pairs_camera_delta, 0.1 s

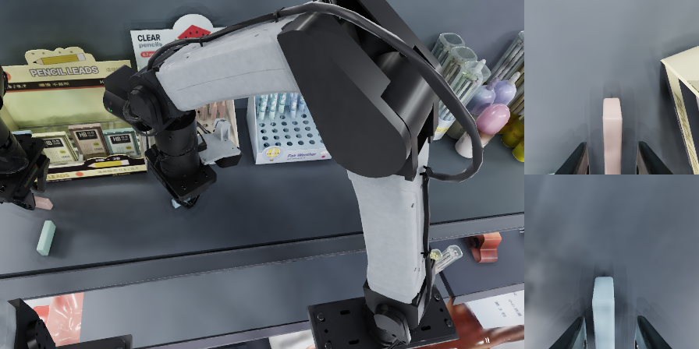R -131 35 621, -9 58 81, 64 65 -40, 30. L -364 34 581, -10 56 82, 15 -81 57, 29. Camera 554, 9 -57 -82

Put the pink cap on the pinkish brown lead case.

R: position x=-1 y=-3 z=-1 rotation rx=+0.2 ry=-0.2 rz=+0.1 grip=+1 | L: position x=-1 y=+3 z=+5 rotation rx=-0.8 ry=-0.2 rz=+0.0 grip=+1
